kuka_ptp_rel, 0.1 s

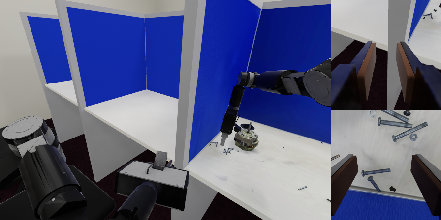R joints 27 103 61 45 36 77 108, 725 -302 45, 2 5 -100, -87 49 0, 46. L joints -13 110 0 -115 -40 112 -111, 476 -22 139, 88 -24 -41, -27 -96 -1, 17. Torso joints 332. Base. Camera 123 -2 472, 91 -4 -42, -3 -100 3

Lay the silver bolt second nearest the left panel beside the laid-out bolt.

R: PTP_REL {A1 -1.05, A2 -0.15, A3 -0.43, A4 -2.29, A5 0.16, A6 0.89, A7 1.68}
R: GRIP(47.1)
L: GRIP(17.2)
